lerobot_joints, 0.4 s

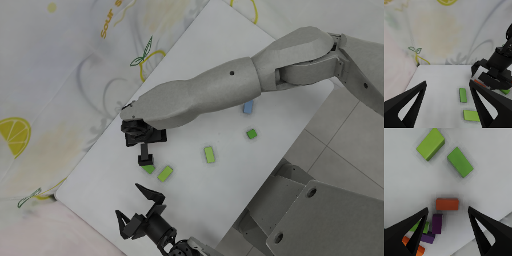R joints -50 -16 77 73 23 -9 76, 531 91 53, -15 16 -98, 71 70 0, 83. L joints -30 3 3 -127 3 27 0, 447 248 191, 94 2 -35, 1 -100 -1, 89. Camera 406 17 839, 4 -6 -100, -79 -61 0
{"right_j1.pos": -49.7, "right_j2.pos": -16.5, "right_j3.pos": 77.2, "right_j4.pos": 72.9, "right_j5.pos": 23.2, "right_j6.pos": -8.6, "right_j7.pos": 76.3, "right_grip.pos": 92, "left_j1.pos": -30.5, "left_j2.pos": 2.9, "left_j3.pos": 2.8, "left_j4.pos": -126.8, "left_j5.pos": 3.2, "left_j6.pos": 26.9, "left_j7.pos": -0.2, "left_grip.pos": 99}

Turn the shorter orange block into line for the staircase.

{"right_j1.pos": -49.6, "right_j2.pos": -16.4, "right_j3.pos": 77.3, "right_j4.pos": 72.6, "right_j5.pos": 23.3, "right_j6.pos": -9.0, "right_j7.pos": 76.0, "right_grip.pos": 92, "left_j1.pos": -30.6, "left_j2.pos": 2.9, "left_j3.pos": 2.6, "left_j4.pos": -126.5, "left_j5.pos": 3.1, "left_j6.pos": 26.6, "left_j7.pos": -0.3, "left_grip.pos": 99}
